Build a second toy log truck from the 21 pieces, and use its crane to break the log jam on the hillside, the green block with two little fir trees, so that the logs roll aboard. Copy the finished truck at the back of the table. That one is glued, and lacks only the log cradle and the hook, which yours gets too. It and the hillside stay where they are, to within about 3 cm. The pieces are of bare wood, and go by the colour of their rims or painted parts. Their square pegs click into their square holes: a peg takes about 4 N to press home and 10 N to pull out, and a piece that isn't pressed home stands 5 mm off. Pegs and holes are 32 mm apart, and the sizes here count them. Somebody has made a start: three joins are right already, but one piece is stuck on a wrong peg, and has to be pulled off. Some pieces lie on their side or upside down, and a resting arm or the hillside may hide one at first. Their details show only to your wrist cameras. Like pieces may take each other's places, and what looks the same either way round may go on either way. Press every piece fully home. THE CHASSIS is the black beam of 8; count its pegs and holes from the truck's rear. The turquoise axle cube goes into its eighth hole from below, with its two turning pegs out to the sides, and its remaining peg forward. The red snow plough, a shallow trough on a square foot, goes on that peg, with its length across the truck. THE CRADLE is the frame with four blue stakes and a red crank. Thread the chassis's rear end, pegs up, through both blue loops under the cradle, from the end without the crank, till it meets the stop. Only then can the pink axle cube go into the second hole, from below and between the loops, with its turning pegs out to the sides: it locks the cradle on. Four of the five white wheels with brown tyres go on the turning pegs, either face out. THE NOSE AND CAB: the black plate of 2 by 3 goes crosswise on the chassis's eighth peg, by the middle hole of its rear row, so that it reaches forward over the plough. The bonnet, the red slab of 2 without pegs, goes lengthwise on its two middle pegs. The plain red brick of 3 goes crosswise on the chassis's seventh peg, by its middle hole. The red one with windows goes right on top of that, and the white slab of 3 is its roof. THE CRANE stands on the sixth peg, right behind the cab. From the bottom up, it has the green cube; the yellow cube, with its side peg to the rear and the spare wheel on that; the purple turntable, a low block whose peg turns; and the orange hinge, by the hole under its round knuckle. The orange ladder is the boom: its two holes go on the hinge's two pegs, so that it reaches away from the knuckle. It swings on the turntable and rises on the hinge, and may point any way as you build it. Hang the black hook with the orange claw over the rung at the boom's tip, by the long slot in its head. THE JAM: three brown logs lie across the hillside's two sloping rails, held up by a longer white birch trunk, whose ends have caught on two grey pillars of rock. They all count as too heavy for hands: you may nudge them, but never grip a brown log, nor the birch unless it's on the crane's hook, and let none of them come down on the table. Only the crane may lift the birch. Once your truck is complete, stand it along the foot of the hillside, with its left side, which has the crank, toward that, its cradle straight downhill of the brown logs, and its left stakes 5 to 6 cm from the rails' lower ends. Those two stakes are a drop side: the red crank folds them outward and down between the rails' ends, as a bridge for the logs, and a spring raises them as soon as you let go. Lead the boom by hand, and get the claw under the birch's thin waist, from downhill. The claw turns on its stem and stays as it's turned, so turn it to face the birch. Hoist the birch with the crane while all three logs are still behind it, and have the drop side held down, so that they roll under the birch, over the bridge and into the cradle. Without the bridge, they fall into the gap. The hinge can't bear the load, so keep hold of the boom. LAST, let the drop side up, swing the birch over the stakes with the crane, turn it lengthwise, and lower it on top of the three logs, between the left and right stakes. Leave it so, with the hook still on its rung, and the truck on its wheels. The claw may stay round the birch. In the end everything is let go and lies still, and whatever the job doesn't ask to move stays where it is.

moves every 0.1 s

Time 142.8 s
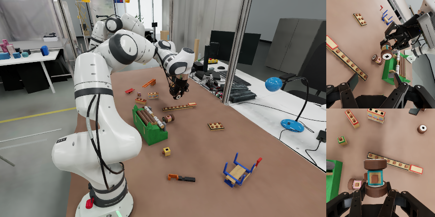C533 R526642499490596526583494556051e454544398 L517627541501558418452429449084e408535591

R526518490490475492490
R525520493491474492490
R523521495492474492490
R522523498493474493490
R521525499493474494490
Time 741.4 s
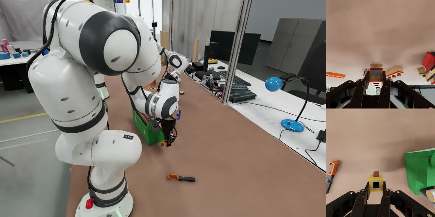C533 R507662407499600501465499594032e465516331 L487665578430570487519500402032e431565577

R504492496 L497496498
R504492496 L498496498
R504492496 L498496498
R504493497 L498497498
R503494499 L498497498
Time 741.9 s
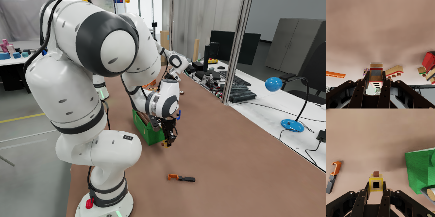C533 R507661406500600500466500594032e465516330 L487664578430570487519500402032e431564577

R502496500 L498497498
R502498500 L498497498
L499497498
L499497498
L499498499
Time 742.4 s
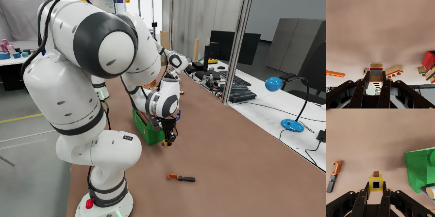C533 R507660406500600500466500594032e464516329 L487664577430570486519500402032e431564577

hold
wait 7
L502501500
L502502500
L502502500
L507498500503499497490
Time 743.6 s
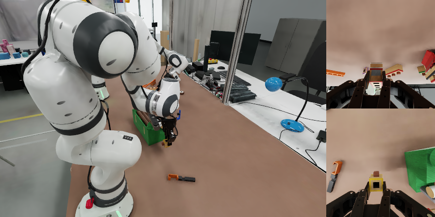C533 R508660406500600500466500594032e464516329 L486663577430570486519500402032e431563577

L512494500507498495490
L520488500513496491490
L525484499517495489490
L525483499519493486490
L522484500520492485490
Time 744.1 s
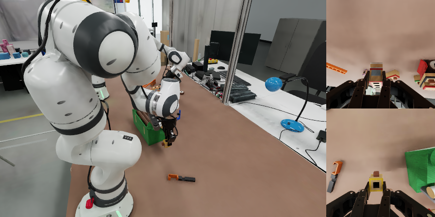C533 R508660406500600500466500594032e464516329 L494659576439579495526514405032e428558573

L517486501520490485490
L514487502520489484490
L512488503519488484490
L511489503518487484490
L509489503517485484490
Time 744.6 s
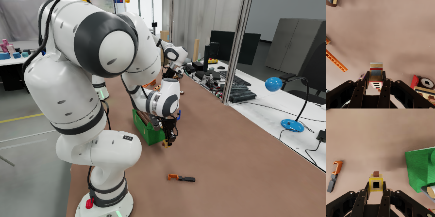C533 R508660406500600500466500594032e464516329 L501654575456589509543530415032e420549567

L509489503516484484490
L508489503516483485490
L507489503515483485490
L506490503515482485490
L505491503515482485490
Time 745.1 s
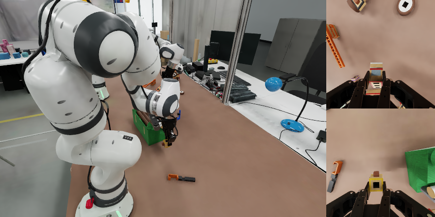C533 R508660406500600500466500594032e464516329 L503650575470593519565535433032e413542563

L502492503515481485490
L500493503515481484490
L497495503515482484490
L495496503516483484490
L492498503516484484490
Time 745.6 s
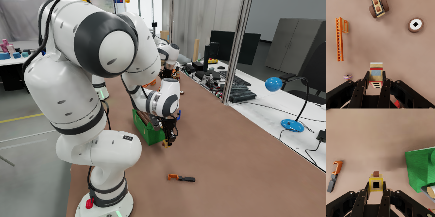C533 R508660406500600500466500594032e464516329 L502649574481593533584533456032e406537559

L490499504517485483490
L488500504518486482490
L486501504518488482490
L485502504518490481490
L484503505518491480490
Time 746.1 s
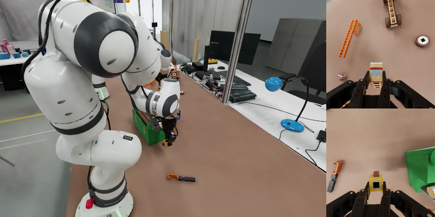C533 R508660406500600500466500594032e464516329 L496651574493585552594523476032e398533554

L482505506518493479490
L479506506518494478490
L478508506515496480490
L479508505511497482490
L487504506506498487490
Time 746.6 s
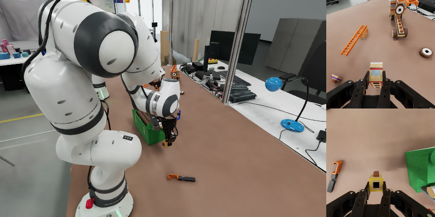C533 R508660406500600500466500594032e464516329 L486656574508572569598506483032e391531549

L496503506503498491490
L504503507500498494490
L509500507500498496490
L511501507500498496490
L512502506500499497490
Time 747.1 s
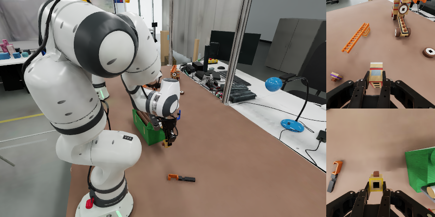C533 R508660406500600500466500594032e464516329 L483660574510571570599503484032e390531548

L513502506501499497490
L514504506501499497490
L514505506501498497490
L515506506501498497490
L514506506501498497490
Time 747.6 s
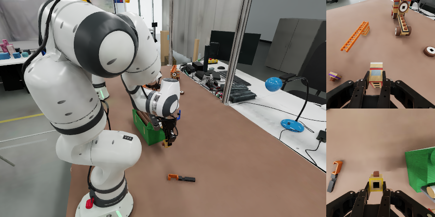C533 R508660406500600500466500594032e464516329 L483662575510571569599503483032e390532547

L514505505501498497490
L513505504501498497490
L513503503501498497490
L513502503501498497490
L513501503501498497490
L513501503501498497490
L513501503501498497490
L513501503501498497490
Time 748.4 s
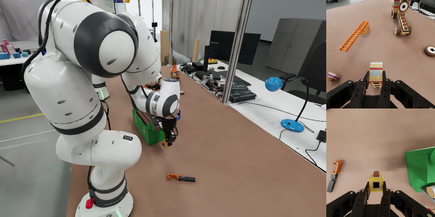C533 R508660406500600500466500594032e464516329 L483663575510571569599502483032e391532546

L513501503501498497490
L513501503501498498490
L512501503
L508501502
L505501501
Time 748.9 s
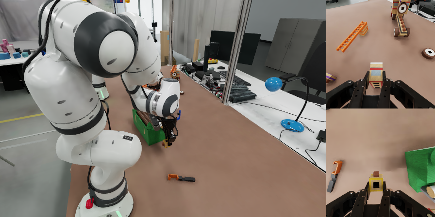C533 R508660406500600500466500594032e464516329 L486663576511570570599500484032e392534545

L503501500
L502501499
hold
hold
hold
L500501499500500500526
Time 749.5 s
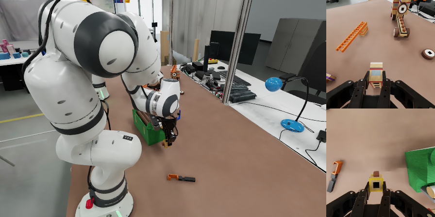C533 R508660406500600500466500594032e464516329 L486663576511570570599500485032e392534545

L500501499500500500526
L500501499500500500526
L500500499500500500518
L500499499500500500508
L500498499
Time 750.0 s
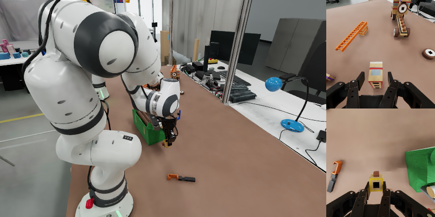C533 R508660406500600500466500594032e464516329 L486664576511570571599500485058e393535544

L500497499
L499497499
L499497499
L499497499
L499497499
L499497499
L498497499
L498497499
L498495497
L497492494
L496487489
L494483485
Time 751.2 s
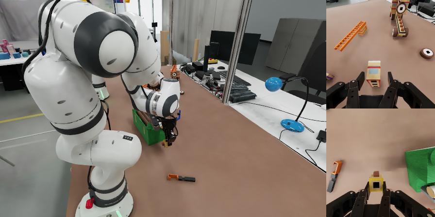C533 R508660406500600500466500594032e464516329 L488663575512570570599499484058e393535544

L492477482
L489473480
L488473481
L488474483
L489480490
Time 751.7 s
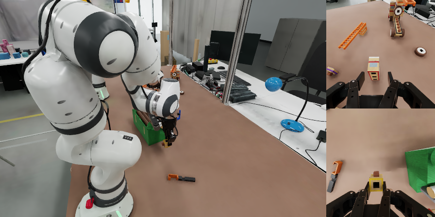C533 R508660406500600500466500594032e464516329 L487657568512570570599498484058e390533544

L490486496
L490490500
L490491501
L490492501
L490492501
L490492501
L490492501
L490492501
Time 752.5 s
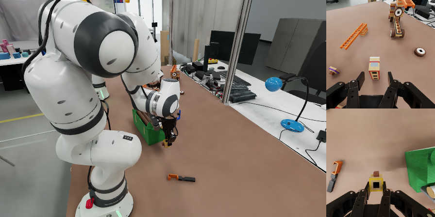C533 R508660406500600500466500594032e464516329 L487656567512570570599499484058e389532545

L492493500
L493495499
L495497500
L495500501
L496501501
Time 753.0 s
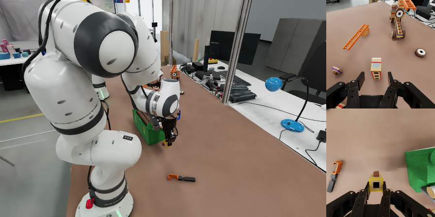C533 R508660406500600500466500594032e464516329 L486654567511570571599499486058e388531546

L496501501
L497501501
L497501501
L497501501
L497501501
L497501501
L497501501
L498500500
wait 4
L499498504497502503500
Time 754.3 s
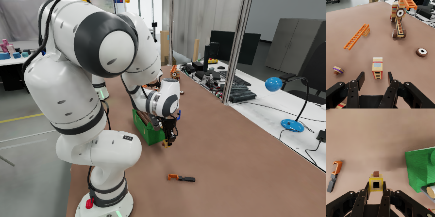C533 R508660406500600500466500594032e464516329 L485654567511570570599500485058e388531547

L498497507494503505500
L497495512488505509500
L496494517482505513500
L497494519478507515500
L497494519476508515500
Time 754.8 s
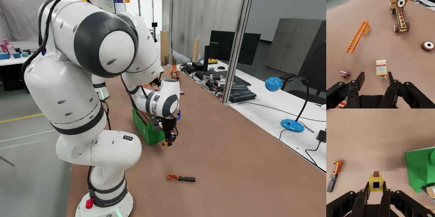C533 R508660406500600500466500594032e464516329 L483652572503580560597513479058e388527556

L498495516476510513500
L498497512476512512500
L498498510477515511500
L499499510478517510500
L500499511480518509500
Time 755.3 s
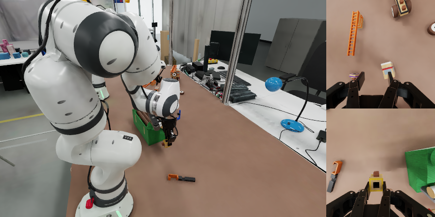C533 R508660406500600500466500594032e464516329 L480650578493593536589522459058e386522569

L502499513481519508500
L503500513483521507500
L504500514485522506500
L504501515486524504500
L504501515487524503500
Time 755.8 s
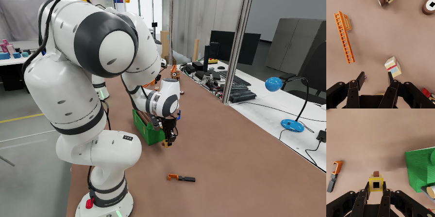C533 R508660406500600500466500594032e464516329 L479649584489597519571522433058e384521575

L504501515488525503500
L505502515489525502500
L505502514490525502500
L505503514491525501500
L505503514492526501500
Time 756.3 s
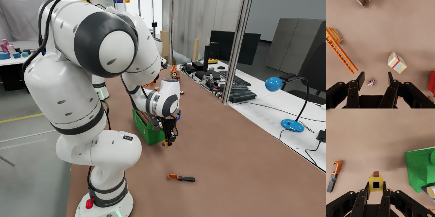C533 R508660406500600500466500594032e464516329 L478648589488599510545515412058e384521578

L505503514492526501500
L506503514492526500500
L506504514492526500500
L507504514492526500500
L507504513493526500500
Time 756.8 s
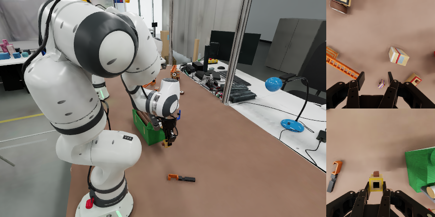C533 R508660406500600500466500594032e464516329 L478649593487599504512505401058e385521580

L508505513493526500500
L508506513493526500500
L509507513493526500500
L509508513494526500500
L510509513494526500500
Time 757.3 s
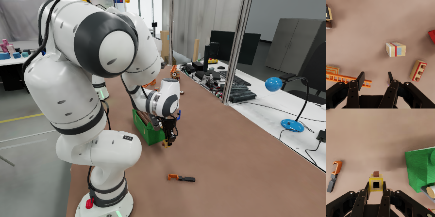C533 R508660406500600500466500594032e464516329 L478649595488599498477495403058e385521581

L511510513494526500500
L512511512494525500500
L512512513494525500500
L512513512494525500500
L512514511493526500500
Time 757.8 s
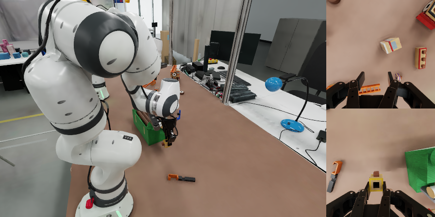C533 R508660406500600500466500594032e464516329 L479651597488599493449488415058e387521582

L512514511492525500500
L512514510492525499500
L512515510491525499500
L511515509491525499500
L512516508490524499500
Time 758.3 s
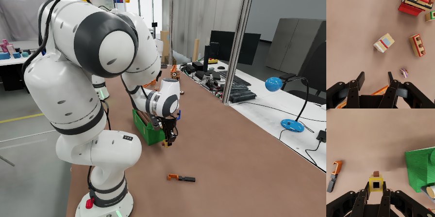C533 R508660406500600500466500594032e464516329 L480653597487598484422480441058e391523582

L512517508489523498500
L513518507487522498500
L512518507486522498500
L513518507484520497500
L513519506483519496500
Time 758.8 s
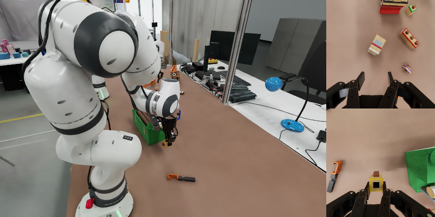C533 R508660406500600500466500594032e464516329 L481656597485595472409476467058e396526584

L513519506482517496500
L513520505481516496500
L513519504479514495500
L513520504478512495500
L513520504477511494500
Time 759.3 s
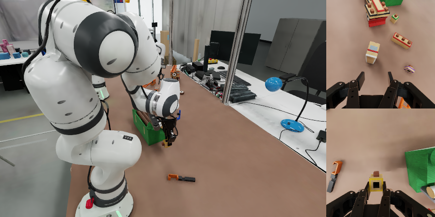C533 R508660406500600500466500594032e464516329 L483658595484584449402478496058e404531589

L513521504477510494500
L514522502476508493500
L514523501476506493500
L512521503483503495500
L511521503485502496500
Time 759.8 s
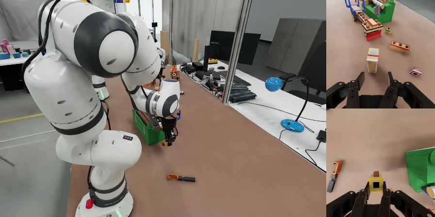C533 R508660406500600500466500594032e464516329 L485661593485568428401489510058e412539597

L511519502485502496500
L511518501484502496500
L510519502485501496500
L509520504486501497500
L508520505489501498500
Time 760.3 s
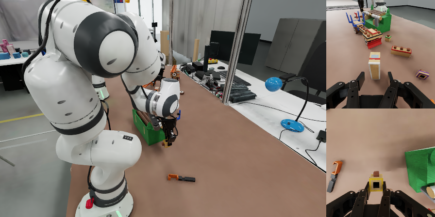C533 R508660406500600500466500594032e464516329 L486662590486555417401498515058e416545602

L508518505491500499500
L507517506495500500500
L506515506497499500500
L505514507e506514512
L504513507
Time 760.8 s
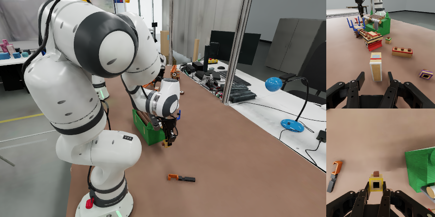C533 R508660406500600500466500594032e464516329 L488663590487550414401502516058e418549605

L503514508
L502515510
L502516510
L502515508
L502513506
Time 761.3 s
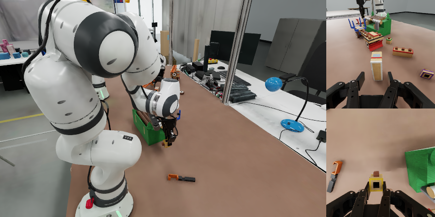C533 R508660406500600500466500594032e464516329 L488664590488549414401502515058e418550606

L502512505
L502511506
L501511506
L501511506
L501510505
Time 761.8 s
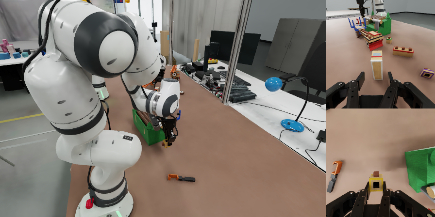C533 R508660406500600500466500594032e464516329 L488665591487549414401502515058e419550607

L501508505
L501508504
L500508504
L500508504
L500508504
L500508504
L500508504
L500507504
L501506504
L501504503
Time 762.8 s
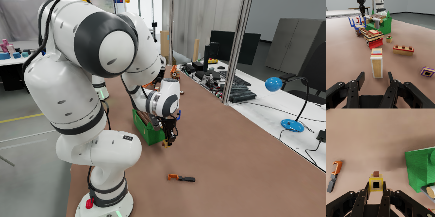C533 R508660406500600500466500594032e464516329 L488667592488549414401501515058e419552607

L501502502
hold
hold
hold
hold
L498504493
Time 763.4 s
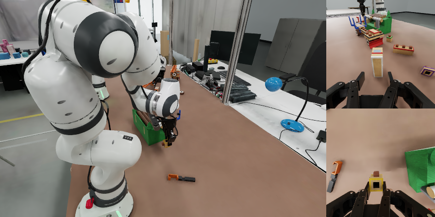C533 R508660406500600500466500594032e464516329 L489667592487549414401501515058e420552607

L497508485
L496511478
L494513475
L494511478
L494508481e497495498
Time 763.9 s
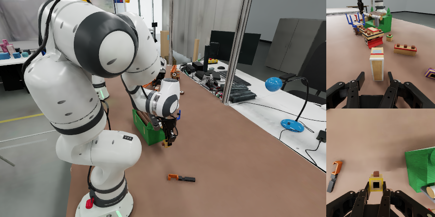C533 R508660406500600500466500594032e464516329 L488671586486550414401500516058e420552606

L496506484e496494500
L495504486
L494502490
L493502491
L494501491
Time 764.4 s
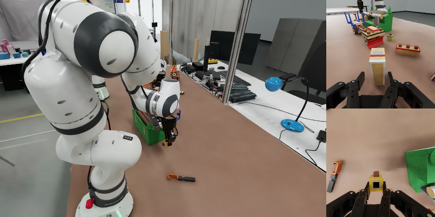C533 R508660406500600500466500594032e464516329 L488673582486550414401500516058e421553606

L494501492
L495500492
L495500492e494494503
L496500493e494494504
L495499495
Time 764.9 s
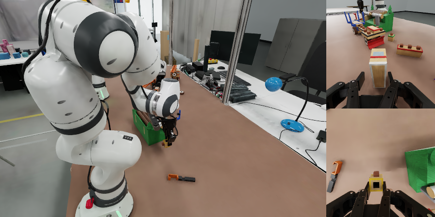C533 R508660406500600500466500594032e464516329 L488674580486550414401500516058e420553607

L493498498
L493498499
L493498499
L493498498
L493498498
L493498498
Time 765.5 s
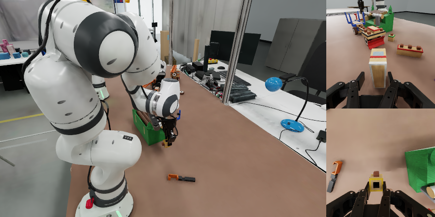C533 R508660406500600500466500594032e464516329 L488674579487549414401500515058e420552607

L493498498
L495497499
L497496500
L498496500
L499497500
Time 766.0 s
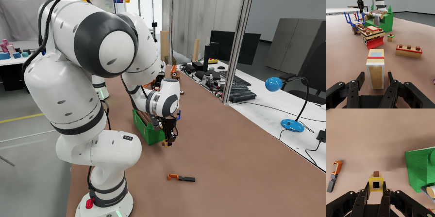C533 R508660406500600500466500594032e464516329 L487674579487549414401500515058e420552607

L499498500
L499498500
L499498500
L499498500
L499498500
L499498500
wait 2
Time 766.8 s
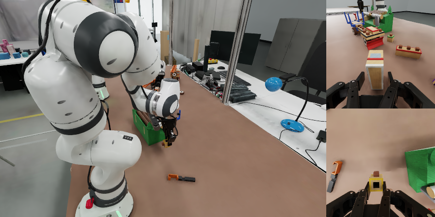C533 R508660406500600500466500594032e464516329 L487673579487550414401500515058e419551607

hold
hold
hold
L500501500500500500460
L500501500500500500460
L500501500500500500460
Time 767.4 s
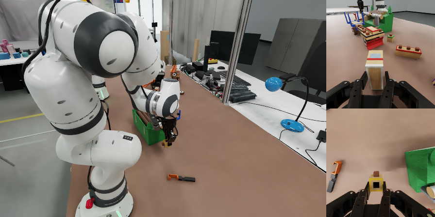C533 R508660406500600500466500594032e464516329 L486673579487550414401500515039e419551607

L500501500500500500460
L500501500500500500466
L501501500500500500468
L501501500500500500468
L501501500500500500468
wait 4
L501498500
L501495500
L501488500
L501481500
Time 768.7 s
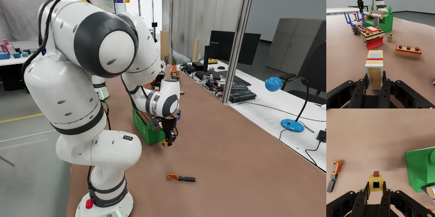C533 R508660406500600500466500594032e464516329 L487673579487550414401500515032e419550607

L500470500
L499461499
L496455498
L494452497e478475499
L489464496502499504490e477475497
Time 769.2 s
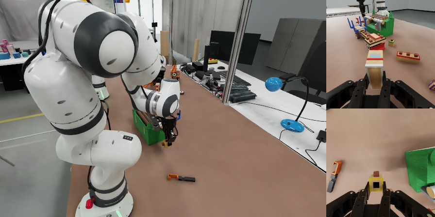C533 R508660406500600500466500594032e464516329 L488662580488552415401501514032e414544605

L485475495504497505490
L479486493509493508490
L476493491514489509490
L473495489518487511490
L471493487519486511490
